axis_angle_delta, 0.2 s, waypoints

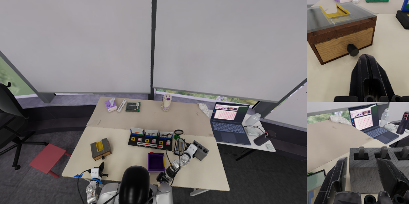R 332 -357 152, 77 -58 -26, -60 -80 0, 40. L 180 297 50, 97 2 -24, 2 -100 1, 0. Camera -56 -62 1019, 67 3 -74, 8 -100 3

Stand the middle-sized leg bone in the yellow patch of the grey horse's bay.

right position: 2.1 -1.8 -0.9; rotation: -0.06 0.34 -0.94 0.4; gripper: 3.9
left position: 0.0 0.0 0.0; rotation: 0.79 -0.14 -0.60 0.7
